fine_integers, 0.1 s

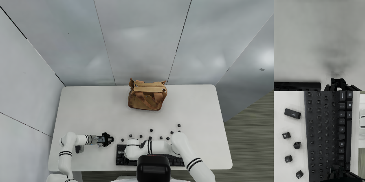R 195 132 50, 0 15 -99, -100 0 0, 15. L 300 239 24, 17 -60 -78, 98 17 9, 16. Camera 67 53 1246, 43 2 -90, 2 -100 -1
19537,13213,5014,-21449,21460,1669,1493,29969,23914,2417,16583,19206,-4783,1579

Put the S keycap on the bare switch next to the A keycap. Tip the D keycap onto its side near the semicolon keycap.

19736,13511,5093,-21416,21380,1643,0,29656,25075,2457,15315,20153,-5584,936
